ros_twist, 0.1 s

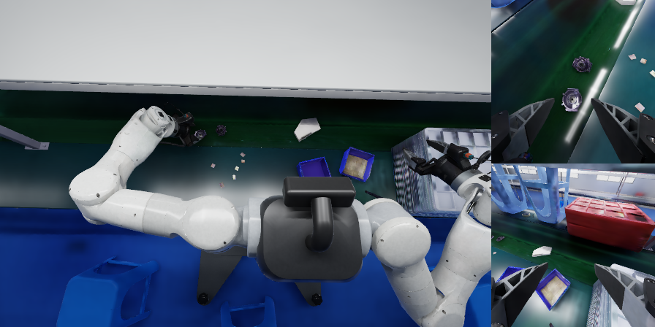R 259 -414 294, 78 28 -57, 36 -93 3, 80. L 389 347 56, 25 -43 -87, -86 -50 0, 64. Camera -9 135 1030, 26 0 -96, 3 -100 1

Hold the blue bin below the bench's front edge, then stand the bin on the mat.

right_twist: {linear: {x: 0.000, y: 0.000, z: 0.000}, angular: {x: 0.00, y: 0.00, z: 0.00}}
right_gripper: {position: 0.080}
left_twist: {linear: {x: 0.006, y: 0.003, z: 0.003}, angular: {x: 0.00, y: 0.00, z: 0.00}}
left_gripper: {position: 0.064}
